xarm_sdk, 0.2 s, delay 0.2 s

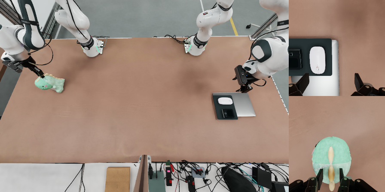R 387 -787 193, 22 -13 -97, -48 -88 1, 37. L 481 667 194, -2 2 -100, -100 0 2, 89. Camera 824 28 935, -34 -2 -94, 0 100 -2
right.set_servo_cartesian([386.8, -787.4, 193.3, 179.7, -14.8, -28.5])
right.set_gripper_position(347)
left.set_servo_cartesian([481.1, 667.3, 194.3, 179.1, 0.9, -90.1])
left.set_gripper_position(845)

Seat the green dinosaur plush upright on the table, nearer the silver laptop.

right.set_servo_cartesian([387.5, -786.4, 180.9, 180.1, -14.6, -28.0])
right.set_gripper_position(344)
left.set_servo_cartesian([481.1, 667.2, 194.3, 179.1, 0.9, -90.1])
left.set_gripper_position(850)
